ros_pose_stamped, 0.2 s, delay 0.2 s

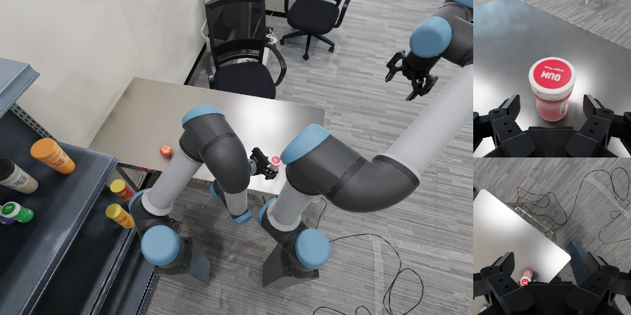R 452 -512 514, 0 0 -100, -88 -47 0, 85. L 406 -154 60, 42 -67 -62, -85 -53 0, 75. Camera -160 -2 1124, 49 1 -87, 2 -100 0
right_pose: {position: {x: 0.4523, y: -0.5124, z: 0.5143}, orientation: {x: 0.858, y: -0.514, z: -0.001, w: 0.000}}
right_gripper: {position: 0.0850}
left_pose: {position: {x: 0.4057, y: -0.1541, z: 0.0597}, orientation: {x: 0.787, y: -0.434, z: 0.383, w: 0.213}}
left_gripper: {position: 0.0750}

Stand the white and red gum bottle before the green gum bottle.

left_pose: {position: {x: 0.4169, y: -0.1742, z: 0.0419}, orientation: {x: 0.786, y: -0.436, z: 0.382, w: 0.214}}
left_gripper: {position: 0.0710}
